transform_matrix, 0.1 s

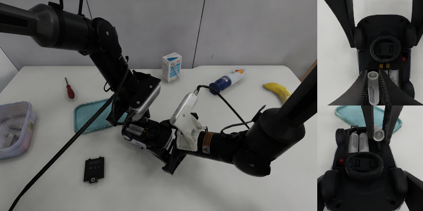R 244 -25 68, 46 74 -49, 87 -48 8, 80. L 283 16 104, -13 -35 -93, -87 48 -7, 12. Camera 3 -15 465, 66 -2 -75, -2 -100 1
right matrix: 0.174 0.872 0.458 0.244 0.462 -0.482 0.744 -0.025 0.870 0.082 -0.487 0.068; gripper: 0.080
left matrix: -0.472 -0.872 -0.127 0.283 -0.800 0.484 -0.355 0.016 0.371 -0.066 -0.926 0.104; gripper: 0.012

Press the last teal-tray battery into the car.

right matrix: 0.173 0.872 0.458 0.244 0.463 -0.482 0.744 -0.025 0.870 0.083 -0.487 0.068; gripper: 0.038
left matrix: -0.474 -0.871 -0.129 0.281 -0.796 0.487 -0.359 0.014 0.376 -0.068 -0.924 0.102; gripper: 0.000
